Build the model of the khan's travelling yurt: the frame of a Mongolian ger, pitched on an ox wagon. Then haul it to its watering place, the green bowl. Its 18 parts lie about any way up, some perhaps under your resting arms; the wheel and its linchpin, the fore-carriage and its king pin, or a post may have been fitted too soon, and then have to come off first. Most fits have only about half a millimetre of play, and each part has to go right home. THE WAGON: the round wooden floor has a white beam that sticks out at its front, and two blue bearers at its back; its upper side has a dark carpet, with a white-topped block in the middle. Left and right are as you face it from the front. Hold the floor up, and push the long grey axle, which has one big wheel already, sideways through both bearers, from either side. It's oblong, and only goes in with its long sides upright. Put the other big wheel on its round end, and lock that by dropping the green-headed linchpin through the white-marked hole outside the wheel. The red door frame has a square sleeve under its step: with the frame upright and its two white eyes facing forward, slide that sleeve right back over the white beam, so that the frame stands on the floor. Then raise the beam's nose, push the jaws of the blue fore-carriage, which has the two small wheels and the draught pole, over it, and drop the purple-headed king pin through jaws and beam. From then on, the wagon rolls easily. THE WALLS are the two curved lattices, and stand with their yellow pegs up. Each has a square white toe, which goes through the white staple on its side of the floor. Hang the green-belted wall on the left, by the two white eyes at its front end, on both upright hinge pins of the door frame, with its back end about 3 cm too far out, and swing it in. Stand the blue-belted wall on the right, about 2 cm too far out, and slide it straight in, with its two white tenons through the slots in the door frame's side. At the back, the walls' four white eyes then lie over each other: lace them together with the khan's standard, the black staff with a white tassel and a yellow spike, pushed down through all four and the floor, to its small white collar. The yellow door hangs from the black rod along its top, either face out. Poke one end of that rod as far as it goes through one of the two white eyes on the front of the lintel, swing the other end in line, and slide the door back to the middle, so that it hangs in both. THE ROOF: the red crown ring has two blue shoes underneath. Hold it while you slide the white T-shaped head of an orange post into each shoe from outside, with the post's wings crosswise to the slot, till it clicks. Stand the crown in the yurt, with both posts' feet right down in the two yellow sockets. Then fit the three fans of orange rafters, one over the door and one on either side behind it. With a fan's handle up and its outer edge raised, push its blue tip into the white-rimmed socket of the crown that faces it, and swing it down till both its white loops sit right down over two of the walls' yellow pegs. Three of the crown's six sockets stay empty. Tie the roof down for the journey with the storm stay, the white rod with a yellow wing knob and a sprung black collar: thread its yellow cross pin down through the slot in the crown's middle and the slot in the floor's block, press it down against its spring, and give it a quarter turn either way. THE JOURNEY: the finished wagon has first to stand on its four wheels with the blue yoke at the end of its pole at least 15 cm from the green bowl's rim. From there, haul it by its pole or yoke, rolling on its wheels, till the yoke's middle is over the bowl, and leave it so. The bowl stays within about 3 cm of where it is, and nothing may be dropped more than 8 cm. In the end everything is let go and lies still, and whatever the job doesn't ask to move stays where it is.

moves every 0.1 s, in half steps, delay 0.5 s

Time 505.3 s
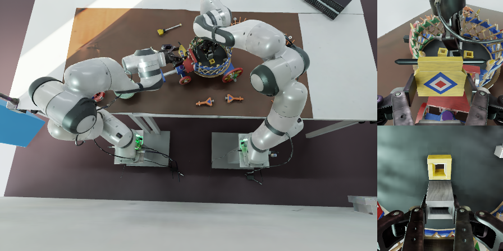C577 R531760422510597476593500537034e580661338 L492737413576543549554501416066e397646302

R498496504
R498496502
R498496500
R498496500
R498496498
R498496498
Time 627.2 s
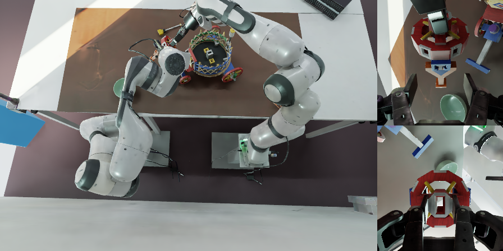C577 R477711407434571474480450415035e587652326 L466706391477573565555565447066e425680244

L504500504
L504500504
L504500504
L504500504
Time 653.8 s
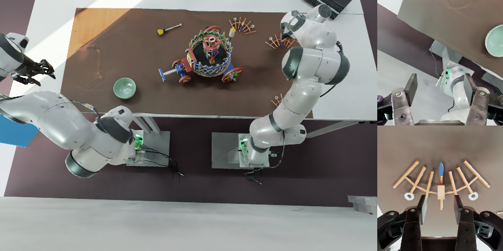C577 R656771463499594534400501495042e613661344 L340698351501600501588499547066e423658270

R500498496
R500498496
R500498496
R500498496
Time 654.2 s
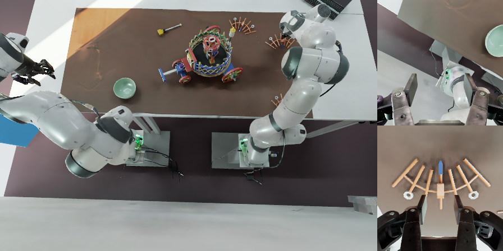C577 R656771464499594534400501495042e613662344 L340698351501600501588499547066e423658270

R500498496
R500498496
R500498496
R498498496
R498516502
R498528508
R498540510
R500546514
R500540514
R500536516
R500530518
R500528520
R500528522
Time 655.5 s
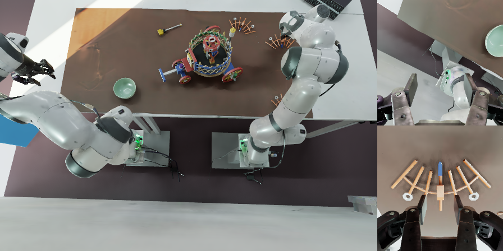C577 R656774464499594533400501495042e613663345 L340698351501600501588499547066e423658270

R500530524
R499530526
R502526524
R502520522
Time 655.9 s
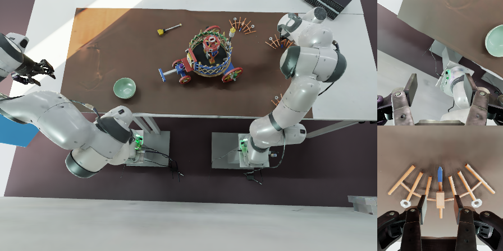C577 R656778464500594533400501496042e613664347 L340698351501600501588499547066e423658270

R502514520
R502510518
R502510518
R504510516
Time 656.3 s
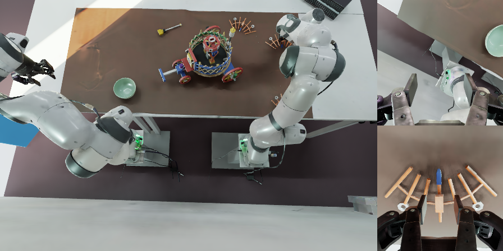C577 R655780464500594533400501496042e613665348 L340698351501600501588499547066e423658270

R506510510
R506506506
R504502502
hold
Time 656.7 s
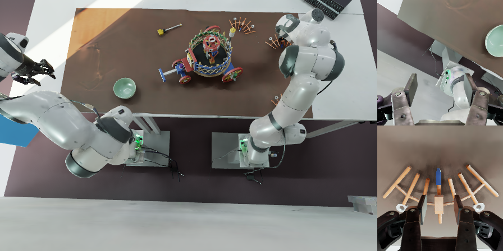C577 R655780466500594533400501496042e613666349 L340698351501600501588499547066e423658270

R498496498
R496496496
R496496496
R498496496
